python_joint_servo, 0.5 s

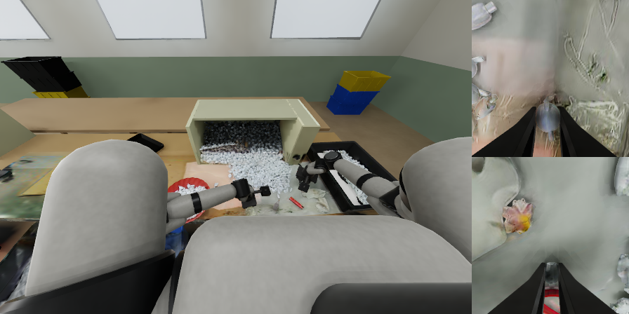R joints -19 41 -23 -72 -79 -49 -48, 490 -327 14, 9 -3 -100, 50 87 2, 11. L joints -17 28 -65 -106 -14 59 -35, 362 -18 14, 4 -27 -96, -99 -13 -1, 19. Torso joints 670. Base. Camera 60 59 678, 69 0 -72, 0 -100 0
right.servo_j([-0.333, 0.717, -0.393, -1.263, -1.385, -0.860, -0.832])
right.gripper.move(0.011)
left.servo_j([-0.298, 0.492, -1.141, -1.846, -0.246, 1.031, -0.619])
left.gripper.move(0.019)
torso.move(0.670)
base.move(0.000, 0.000, 0.000)

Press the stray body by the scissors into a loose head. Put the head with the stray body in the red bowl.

right.servo_j([-0.317, 0.909, -0.431, -1.488, -1.253, -0.907, -0.825])
right.gripper.move(0.000)
left.servo_j([-0.345, 0.590, -1.107, -1.954, -0.178, 0.943, -0.719])
left.gripper.move(0.000)
